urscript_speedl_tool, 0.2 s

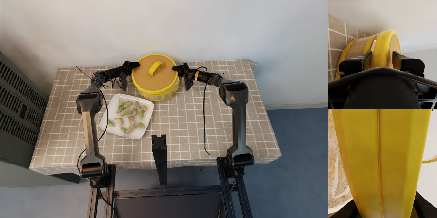R 51 836 709, -89 17 43, -19 -98 -3, 26. L -170 839 741, 84 20 51, 30 -95 -12, 36. Camera 936, -1 88 48, 100 1 0

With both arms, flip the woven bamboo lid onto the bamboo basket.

speedl(in_tool([0.003, 0.003, 0.000, 0.01, 0.00, 0.00]), a=5) # right
rq_move(197) # right
speedl(in_tool([0.001, 0.000, 0.002, 0.02, 0.00, 0.00]), a=5) # left
rq_move(166) # left
